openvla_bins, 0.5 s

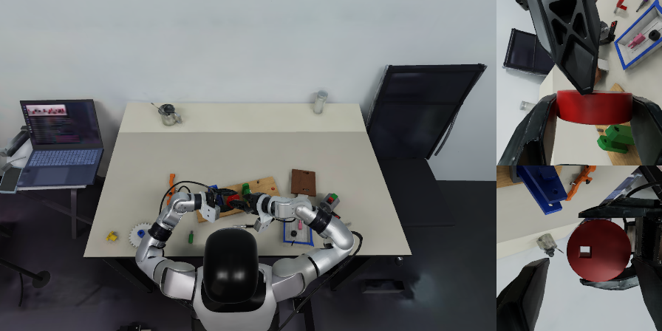R -30 111 940, -77 -7 64, -64 18 -75, 62. L -48 113 953, 92 1 38, -16 92 37, 47. Camera 1068, 2 -57 -82

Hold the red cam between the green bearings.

143 129 114 127 126 127 201 128 127 128 128 128 127 13
